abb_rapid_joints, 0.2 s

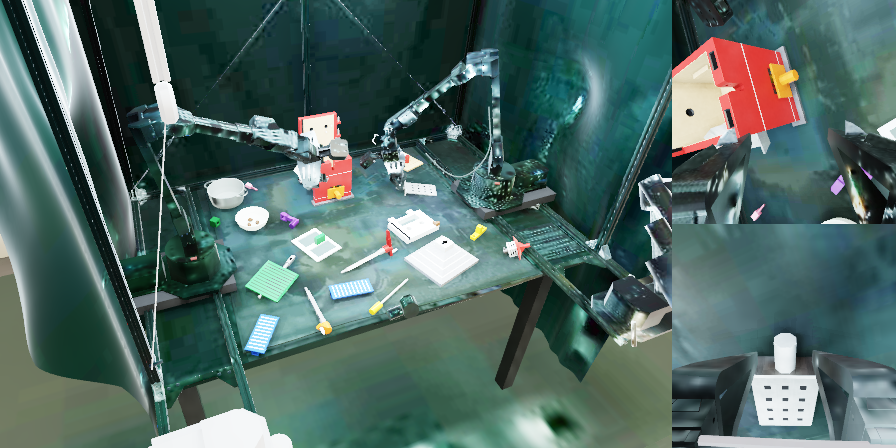R joints -35 12 33 0 54 -10, 167 -233 25, -10 -16 -98, 90 -43 -2, 38. L joints 1 -9 32 41 38 -2, 90 76 193, 40 -54 -74, -78 22 -59, 55. Camera -1021 484 936, 73 -30 -62, -38 -93 0
T_ROB_R: MoveAbsJ [-35.2,12.0,33.4,0.0,54.3,-9.5], vmax, fine, tool0;
T_ROB_R: g_MoveTo 38.0;
T_ROB_L: MoveAbsJ [1.1,-9.2,32.3,40.9,37.9,-2.4], vmax, fine, tool0;
T_ROB_L: g_MoveTo 55.2;

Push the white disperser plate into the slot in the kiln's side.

T_ROB_R: MoveAbsJ [-35.2,13.0,34.2,-0.1,52.6,-9.6], vmax, fine, tool0;
T_ROB_R: g_MoveTo 37.1;
